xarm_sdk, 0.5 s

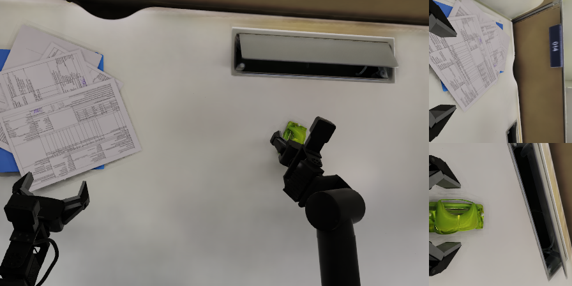R 367 -341 30, 49 -19 -85, -36 -93 0, 90. L 263 235 150, 82 -11 -57, -15 -99 -2, 107. Camera 268 -8 950, 9 -12 -99, 2 -99 12
right.set_servo_cartesian([366.6, -340.6, 30.3, 179.9, -31.9, -20.9])
right.set_gripper_position(717)
left.set_servo_cartesian([263.5, 235.1, 149.5, -178.1, -55.4, -10.1])
left.set_gripper_position(850)

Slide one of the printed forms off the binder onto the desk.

right.set_servo_cartesian([338.8, -329.2, 98.7, 179.9, -39.1, -20.6])
right.set_gripper_position(715)
